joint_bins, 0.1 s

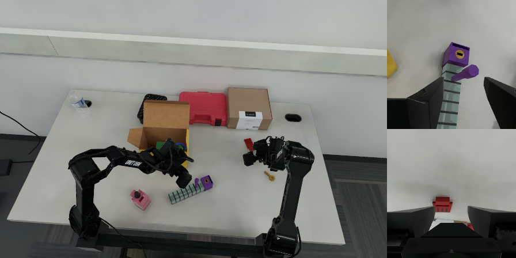R joints -6 145 63 29 -21 -24, 468 -326 40, 60 30 -74, -43 90 2, 50. L joints -43 113 49 8 21 -4, 261 7 175, 15 -63 -77, -75 -58 33, 41. Camera -138 -41 1136, 55 3 -84, 9 -100 2

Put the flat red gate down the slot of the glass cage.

128 129 129 128 129 130 159 128 128 128 128 128 128 133
